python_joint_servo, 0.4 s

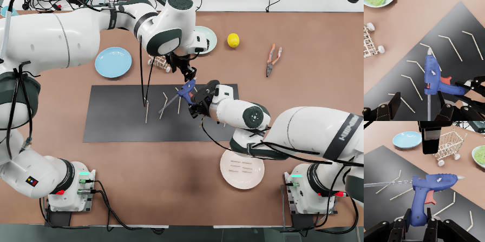R joints -60 -21 121 -149 -3 200 31, 308 -15 156, 49 47 -73, 69 -73 -1, 32. L joints -33 17 -21 -103 6 118 -15, 397 44 241, 0 0 -100, -66 -75 0, 66. Camera -105 33 1017, 36 0 -93, 1 -100 0
right.servo_j([-1.044, -0.375, 2.119, -2.594, -0.057, 3.491, 0.542])
right.gripper.move(0.032)
left.servo_j([-0.570, 0.297, -0.369, -1.803, 0.110, 2.062, -0.253])
left.gripper.move(0.066)

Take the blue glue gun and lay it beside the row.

right.servo_j([-1.042, -0.376, 2.119, -2.597, -0.054, 3.494, 0.543])
right.gripper.move(0.000)
left.servo_j([-0.624, 0.430, -0.360, -1.741, 0.163, 2.123, -0.308])
